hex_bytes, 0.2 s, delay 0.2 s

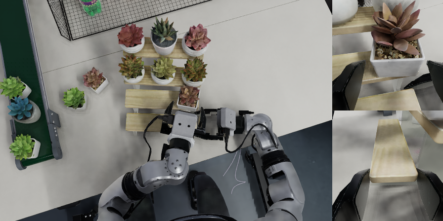R 80 786 147, -98 19 5, 5 1 100, 51. L 53 713 175, 19 37 91, 98 2 -21, 71. Camera 825, 0 97 23, 100 0 0

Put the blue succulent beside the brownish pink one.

800800800800800800E4E8105E870D81D7727EC048
